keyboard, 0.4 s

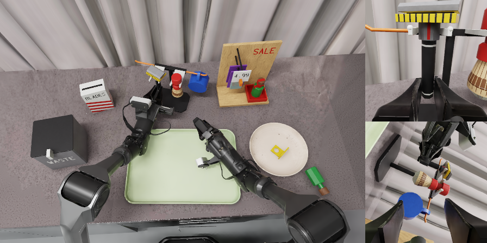R 42 736 372, -59 1 81, -36 -90 -25, 51. L -103 755 517, 27 -1 96, 96 -1 -27, 15. Camera 848, -2 89 46, 100 2 0

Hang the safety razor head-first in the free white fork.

L> a1 f5 s1 x15
